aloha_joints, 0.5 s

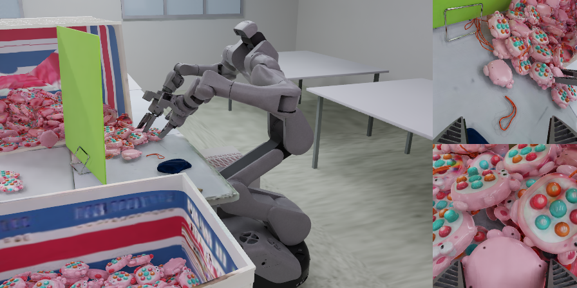R joints -101 -54 51 -125 71 -58 6, 425 -421 52, 63 20 -75, 16 -98 -12, 87. L joints 34 83 9 -128 -135 56 12, 409 61 214, 25 -75 -62, -50 -64 58, 87. Base. Camera 792 1739 760, -32 -88 -34, -94 35 0
[0.592, 1.457, 0.153, -2.227, -2.348, 0.974, 0.209, 0.73, -1.755, -0.941, 0.882, -2.185, 1.241, -1.004, 0.099, 0.73, 0.000, 0.000, 0.000]

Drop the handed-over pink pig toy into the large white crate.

[0.592, 1.454, 0.155, -2.229, -2.351, 0.974, 0.211, 0.74, -1.760, -0.935, 0.938, -2.209, 1.270, -1.053, 0.096, 0.38, 0.000, 0.000, 0.000]
